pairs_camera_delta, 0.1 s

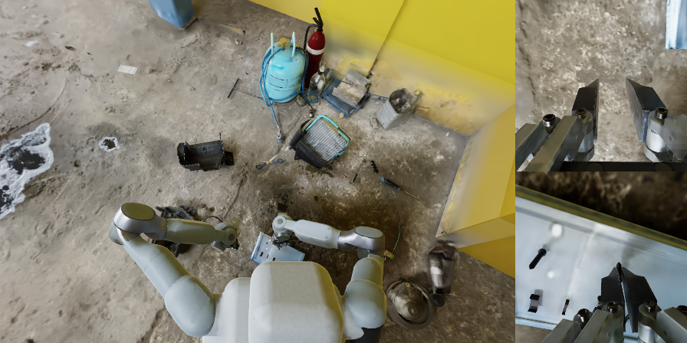R 114 396 1452, 1 55 84, 100 7 -5, 5. L -126 363 1344, 0 40 92, 89 41 -19, 23. Camera 1548, -1 -40 -92

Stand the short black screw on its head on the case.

R: position x=-4 y=+3 z=-6 rotation rx=+7.0 ry=-3.2 rz=-5.7 grip=-5 | L: position x=+0 y=+0 z=+0
